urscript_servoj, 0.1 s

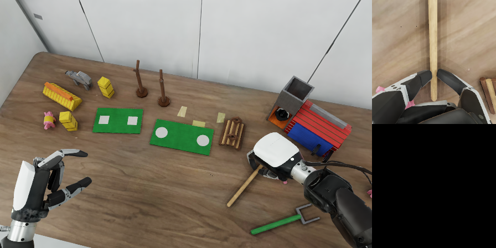R joints -37 -47 50 9 -39 -16 16, 465 -189 15, 3 -3 -100, 51 86 -1, 6, tips -6 143 174, -4 169 169, -12 129 110, -34 125 105, -51 127 109. L joints 23 13 12 -41 23 -4 -7, 313 218 197, 50 -83 -25, 65 17 74, 50, tips 56 120 171, 51 191 164, 41 132 105, 62 129 97, 78 128 96. Camera 169 -42 764, 46 10 -88, 22 -98 0
servoj([-0.6493, -0.8130, 0.8791, 0.1558, -0.6823, -0.2830, 0.2834]) # right
rq_move(239) # right
set_thumb([-0.006, 0.143, 0.174]) # right
set_index([-0.004, 0.169, 0.169]) # right
set_middle([-0.012, 0.129, 0.110]) # right
set_ring([-0.034, 0.125, 0.105]) # right
set_little([-0.051, 0.127, 0.109]) # right
servoj([0.4038, 0.2334, 0.2158, -0.7132, 0.4058, -0.0620, -0.1166]) # left
rq_move(129) # left
set_thumb([0.056, 0.120, 0.171]) # left
set_index([0.051, 0.191, 0.164]) # left
set_middle([0.041, 0.132, 0.105]) # left
set_ring([0.062, 0.129, 0.097]) # left
set_little([0.078, 0.128, 0.096]) # left

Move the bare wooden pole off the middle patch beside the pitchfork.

servoj([-0.6730, -0.8159, 0.8983, 0.1791, -0.6649, -0.3044, 0.2651]) # right
rq_move(255) # right
rq_move(130) # left
set_thumb([0.056, 0.119, 0.171]) # left
set_index([0.052, 0.192, 0.164]) # left
